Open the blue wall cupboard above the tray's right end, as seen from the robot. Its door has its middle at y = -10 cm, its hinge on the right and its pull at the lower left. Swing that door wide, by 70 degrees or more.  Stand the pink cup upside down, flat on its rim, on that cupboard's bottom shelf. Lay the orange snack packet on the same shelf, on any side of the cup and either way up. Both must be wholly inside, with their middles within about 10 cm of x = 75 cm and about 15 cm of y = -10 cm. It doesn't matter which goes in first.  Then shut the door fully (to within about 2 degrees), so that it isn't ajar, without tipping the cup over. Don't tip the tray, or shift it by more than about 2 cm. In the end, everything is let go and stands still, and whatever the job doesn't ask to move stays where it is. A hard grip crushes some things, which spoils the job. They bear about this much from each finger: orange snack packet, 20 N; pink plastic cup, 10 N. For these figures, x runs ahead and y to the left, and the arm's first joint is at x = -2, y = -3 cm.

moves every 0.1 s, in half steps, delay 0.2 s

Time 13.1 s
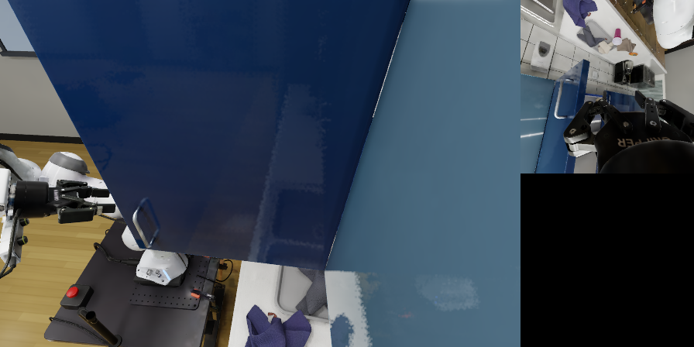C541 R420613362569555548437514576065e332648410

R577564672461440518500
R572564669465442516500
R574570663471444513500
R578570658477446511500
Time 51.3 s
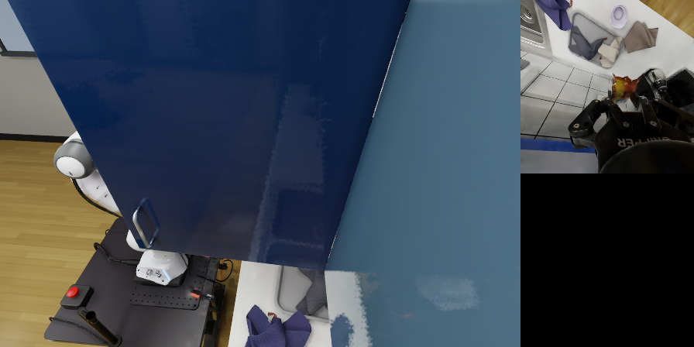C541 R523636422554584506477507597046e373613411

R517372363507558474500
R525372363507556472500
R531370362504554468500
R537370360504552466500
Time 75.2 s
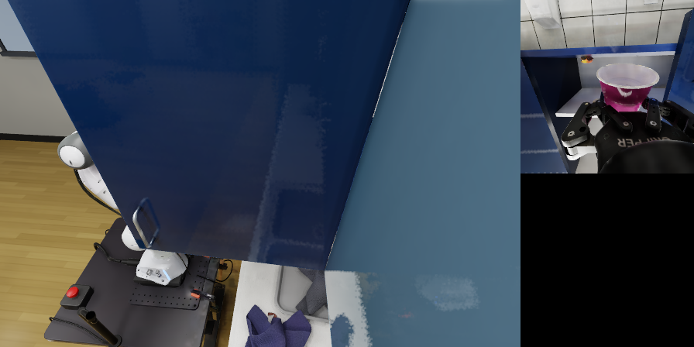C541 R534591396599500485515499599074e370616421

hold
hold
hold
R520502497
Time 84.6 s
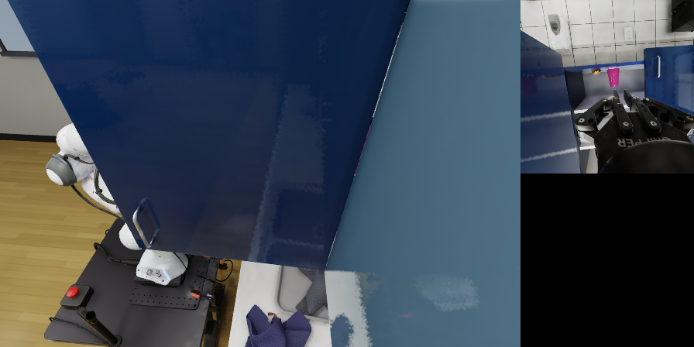C541 R482591386597526502500492600010e340646434

R327496412517492519500
R337492396515490511500
R342490386514488505500
R352488373512484495500
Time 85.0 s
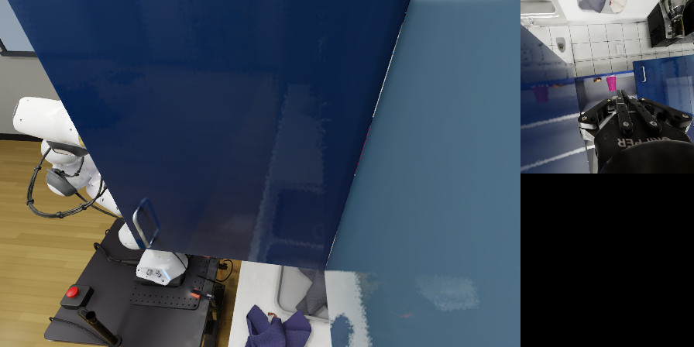C541 R454591377594533511493485599006e334654432

R359488363509482488500
R375488354509478482500
R388490347507476478500
R425494350503474480500
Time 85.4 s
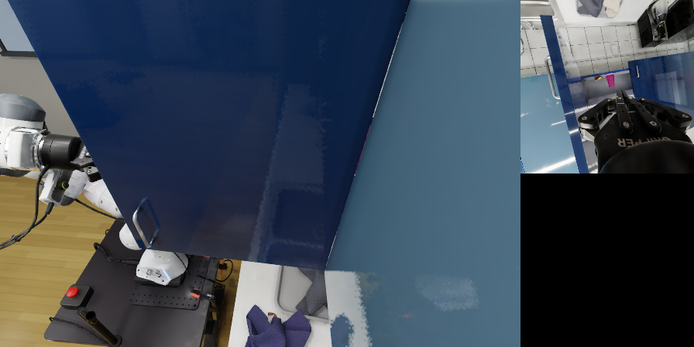C541 R431588361594525522482482597006e330657422

R455496352499472482500
R503500358493470488500
R537504362490468492500
R588510368482466501500
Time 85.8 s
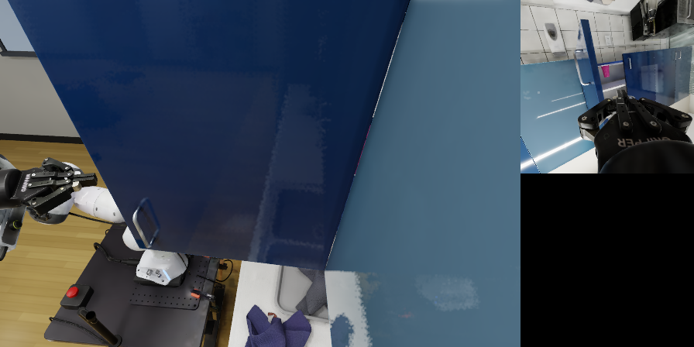C541 R419587343592510537464486592006e328659402

R626512372476466505500
R635512389477472511500
R628510408479480513500
R589508434485492515500
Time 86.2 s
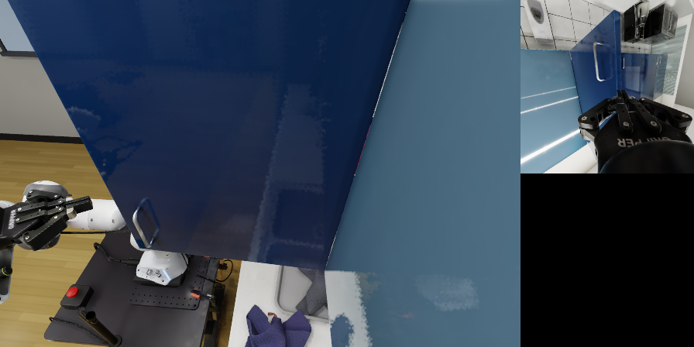C541 R430588328583508555445497584006e333657379

R550508452489502515500
R524512463493508514500
R514516467495512514500
R519518469497512514500
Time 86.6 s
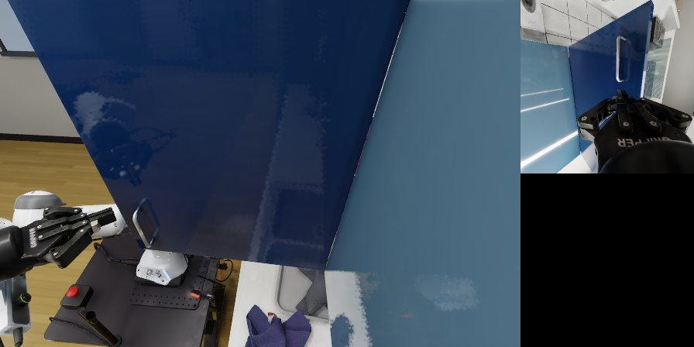C541 R438587324579511561439502579006e341653366

R525520471497510514500
R525516477499508514500
R521510485498504510500
R514504491500502506500
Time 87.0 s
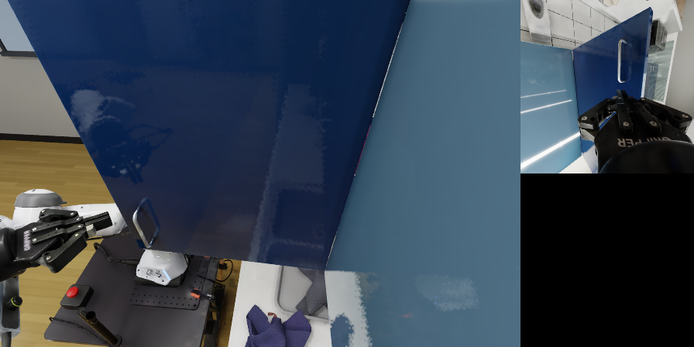C541 R439589321580515558442501581006e341651367

R504500496
hold
R494498500
R494498502
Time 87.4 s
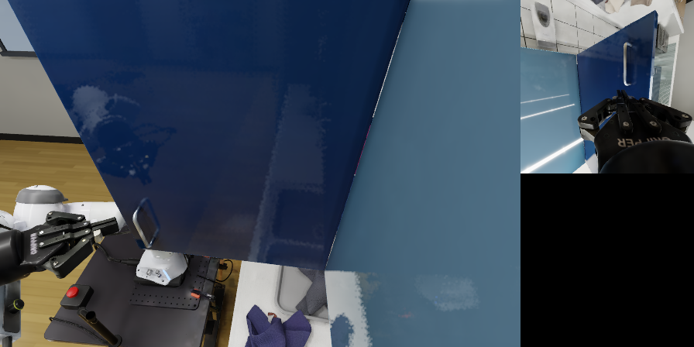C541 R441589320581519556443499582006e343649367

R496498504
R498498504
R498498504
R496498504
R497498530
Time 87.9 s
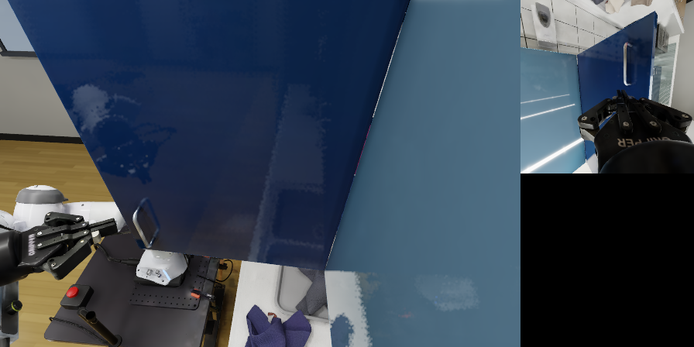C541 R441589320581518556443499582006e343649367

R499496554
R504496572
R506498580
R512498589504510500500
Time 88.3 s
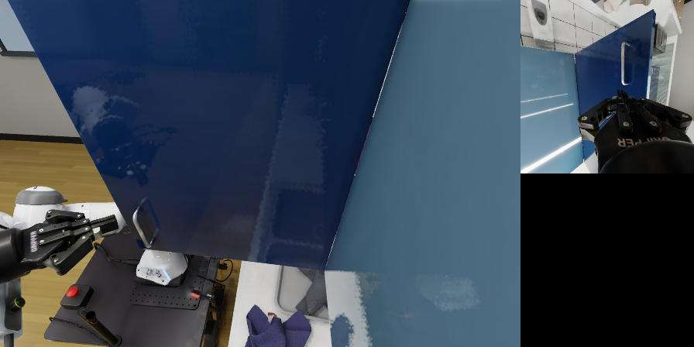C541 R441589324579518558441500581006e341650368

R517498601504516498500
R524500621506520498500
R529504639506524498500
R540506654506524498500
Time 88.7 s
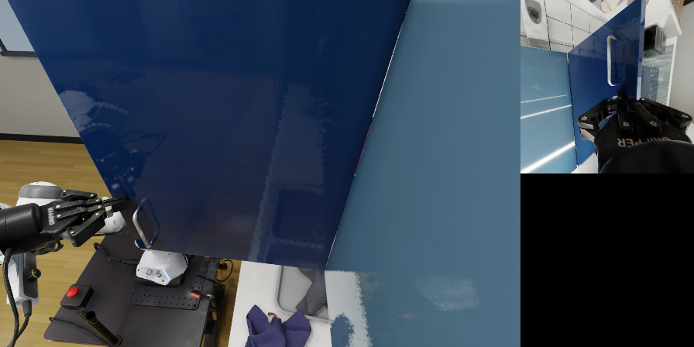C541 R441588336582520554444501583006e336651377

R550510658506526498500
R559514651506528498500
R567518645508528498500
R575518636508528496500
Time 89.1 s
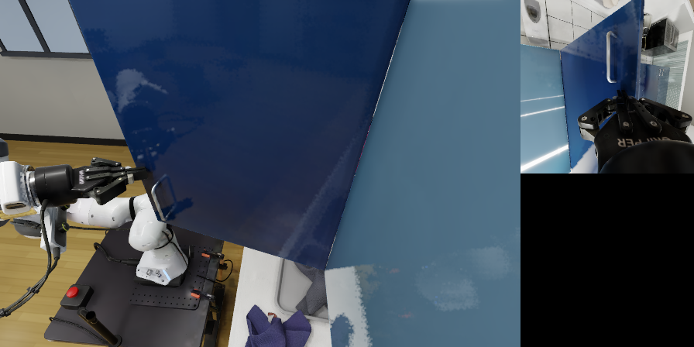C541 R446586358587520545453502588006e330654395

R580520628508528496500
R586520620508528496500
R592522614508528498500
R599522605508530498500e517502611
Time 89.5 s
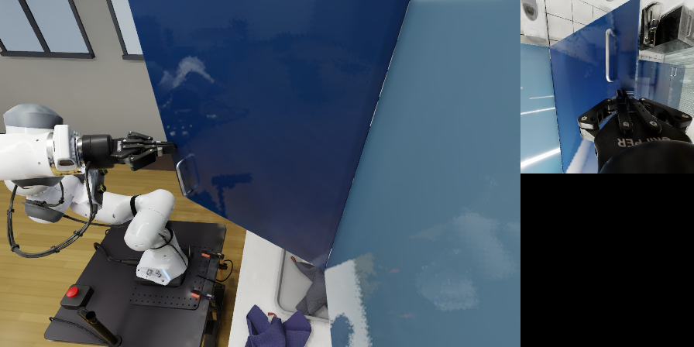C541 R456586379592519535464502593006e328656411

R607522597506530498500e525494607
R614522585506532500500
R620522574506532500500
R629520564506532500500
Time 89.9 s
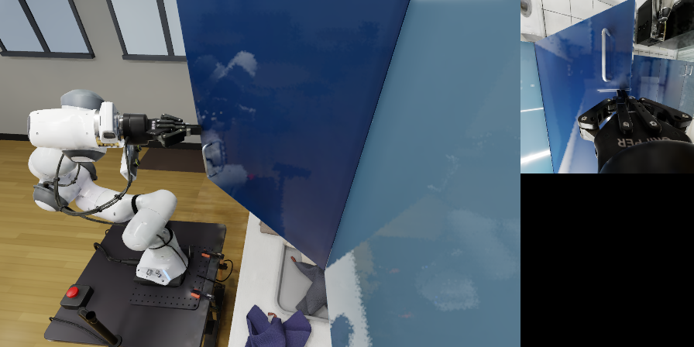C541 R469586398595518526474503596006e330656422

R637518555508532500500
R648516545508532498500
R656514538508532496500
R659514526508532496500
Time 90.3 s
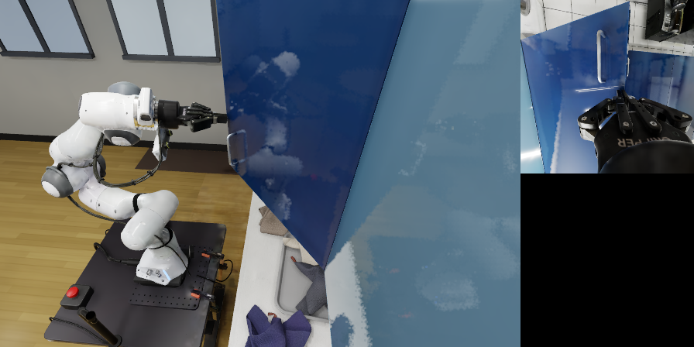C541 R485587413598517514485503599006e336652432

R661510518508532496500
R658504506506532496500
R658500498506530494500
R654498490508524494500
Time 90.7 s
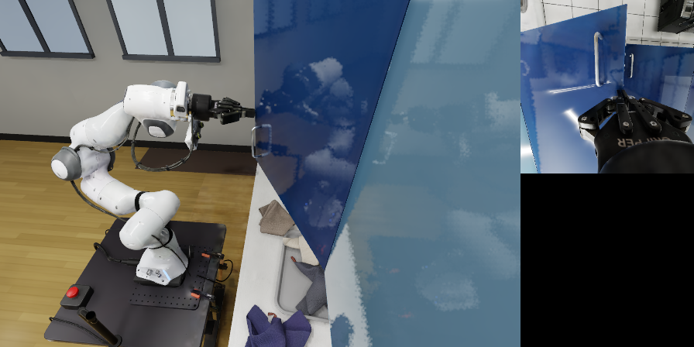C541 R504589423599515502497503600006e346643440

R647498485508518494500
R639496477508512494500
R631496474508510494500
R619496468508508494500
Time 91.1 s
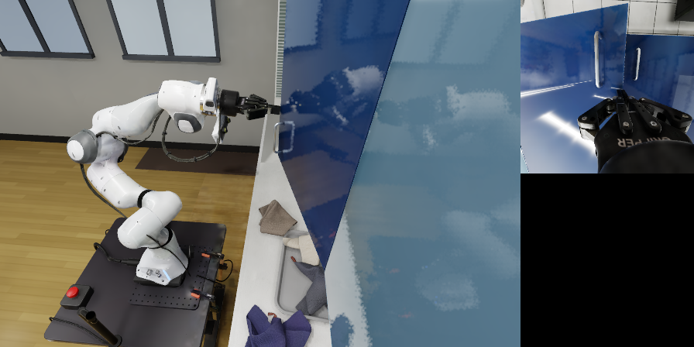C541 R522589428599513494505503600006e359634446

R610496465508506496500
R596498463506506496500
R586498460506506496500
R574498460504508494500
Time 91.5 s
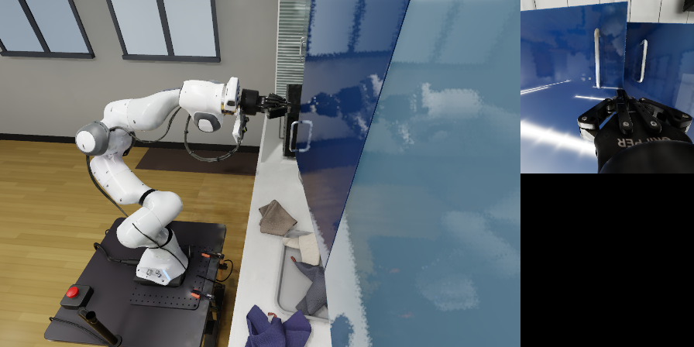C541 R536589429599512495505502600006e369626444

R566500459502508494500
R558502457502508496500
R552502455502508496500
R542502456500508496500
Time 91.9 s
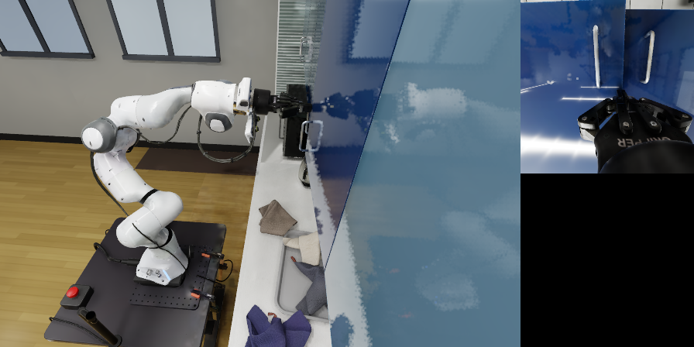C541 R543588429599510495505500600006e376621442

R532504456500508496500
R524504457500508498500
R520506457498508498500
R518506457498508498500
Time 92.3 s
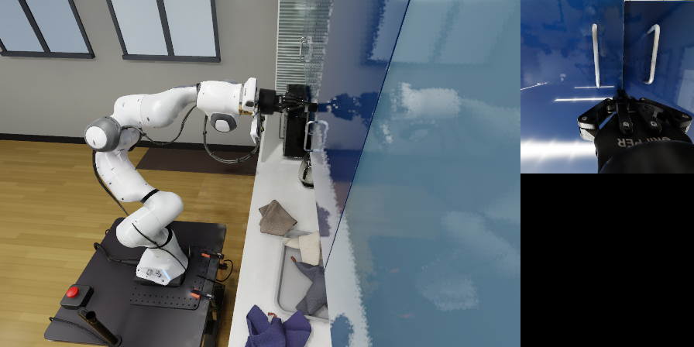C541 R546588429599510495505499600006e379620442

R518508455498508498500
R516508461500508498500
R513506473
R507504488
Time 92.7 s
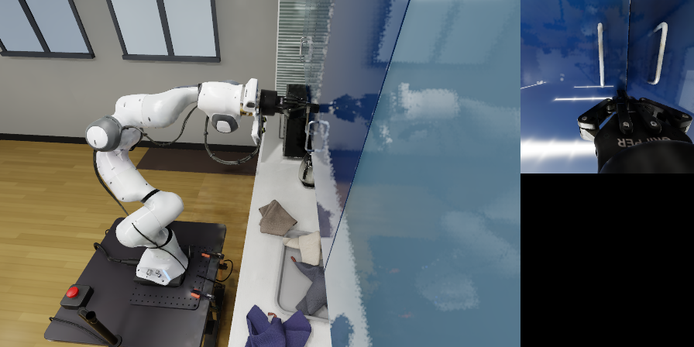C541 R547588425599509493507500600006e380619442

R506502492
R506502492
R490502492
R474504495
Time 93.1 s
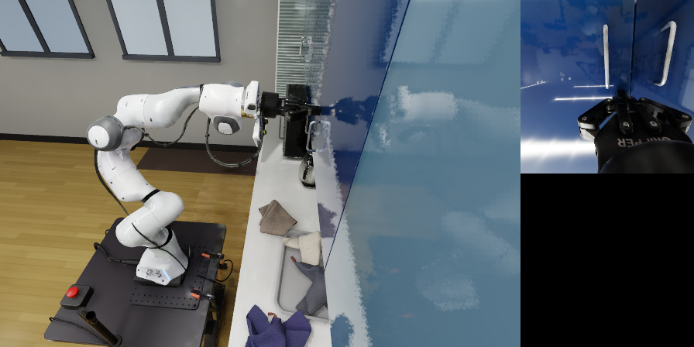C541 R548588425599509492508499600006e380619442

R438508497500502500540
R404514501500502500540
R368526506500500502540
R344538514500500504540
R352542511500500504540
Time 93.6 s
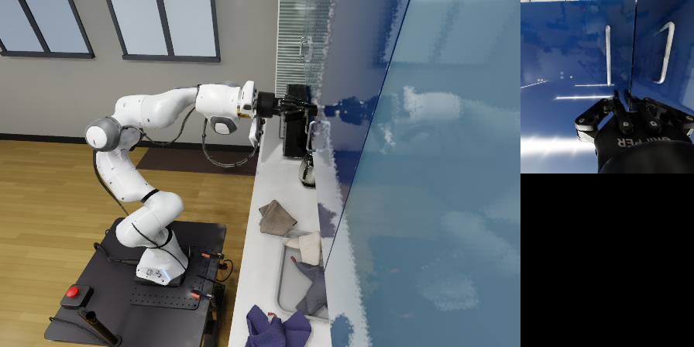C541 R542588425599507491509500600027e375623443

R368544504500500504540
R406540499504502504540
R440534493506502504534
R463526490506502504526
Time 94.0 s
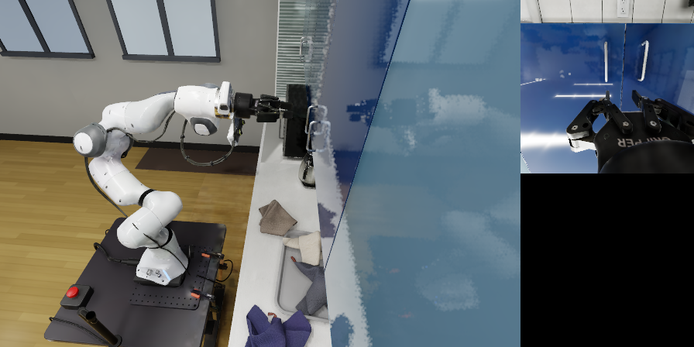C541 R525590428599507492508503600062e363631446

R475522489508500506517
R482518493508498506508
R482516493508498504500
R482512497506498502500
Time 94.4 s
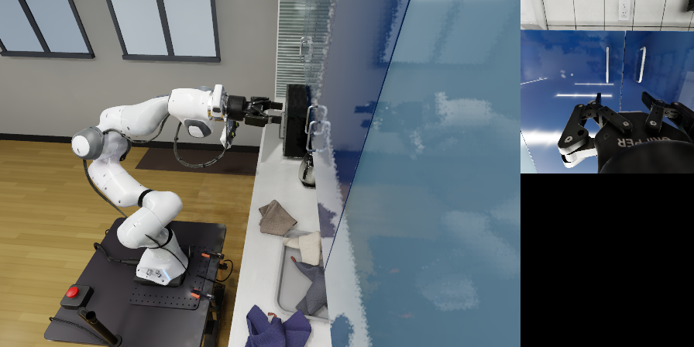C541 R523592427599508491509502600088e359635447

R484510501
R490506504
R494502502
hold
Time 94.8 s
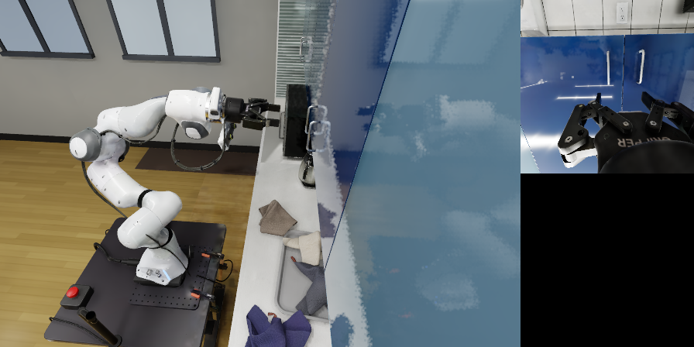C541 R521594426599509492508500600088e357636447

hold
R504498498
R504498498
R504498498
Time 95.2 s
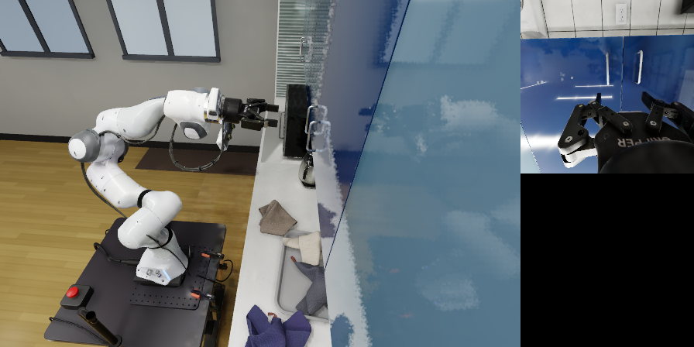C541 R520594426599509492508500600088e356636447

R506498500
R506498500
R506498500
R506498500
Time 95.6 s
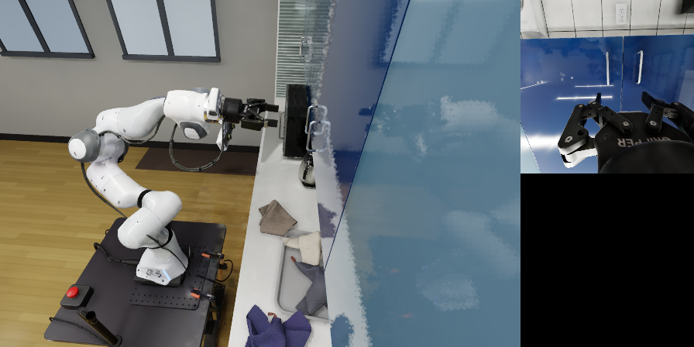C541 R520594426599509492508499600088e356636447

R504498500
R504498500
R504496500
R502496500
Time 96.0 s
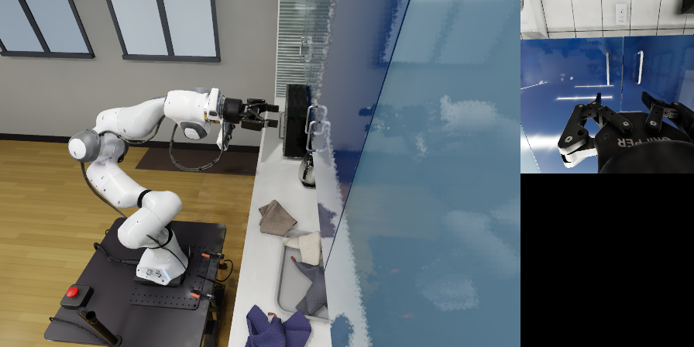C541 R520594426599509492508499600088e356636447

R502496500
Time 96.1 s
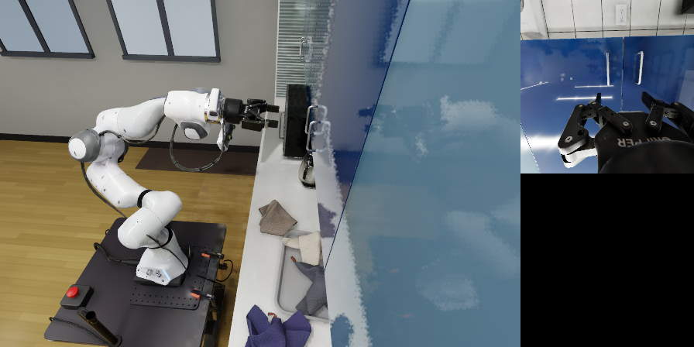C541 R521594426599509492508499600088e356636447

done
